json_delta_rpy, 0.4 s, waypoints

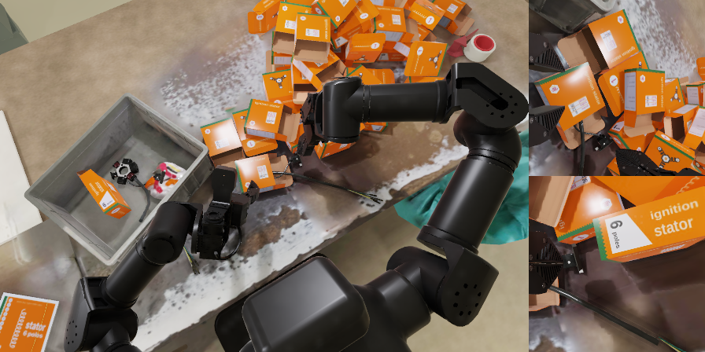R 412 -280 90, 6 14 -99, -93 37 0, 0. L 389 -63 156, 48 -43 -76, -67 -75 0, 41. Camera 133 19 981, 28 -17 -94, -51 -86 0

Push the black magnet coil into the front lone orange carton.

{"right": {"position": {"x": -18.1, "y": 25.3, "z": 32.2}, "rotation": {"roll": 16.3, "pitch": -6.5, "yaw": -1.5}}, "left": {"position": {"x": -0.1, "y": 0.0, "z": -0.2}, "rotation": {"roll": 0.0, "pitch": 0.0, "yaw": 0.1}, "grip": 0.37}}
